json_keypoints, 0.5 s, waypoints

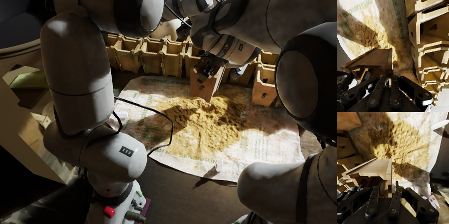R 454 53 230, 11 33 -94, -98 22 -4, 44. L 547 39 223, -13 -32 -94, 98 -21 -6, 11. Camera -206 -27 845, 58 20 -79, 30 -95 -2
{"right": {"points": [440.5, 13.3, 342.0, 484.9, 46.2, 230.8, 422.9, 60.1, 228.3]}, "left": {"points": [562.9, 77.1, 335.9, 562.5, 35.4, 222.3, 531.8, 41.9, 224.4]}}

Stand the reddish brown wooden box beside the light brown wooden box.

{"right": {"points": [438.6, 10.1, 339.1, 462.3, 46.9, 226.9, 442.8, 51.0, 225.9]}, "left": {"points": [562.9, 77.1, 335.9, 557.0, 36.6, 222.7, 537.3, 40.8, 224.0]}}
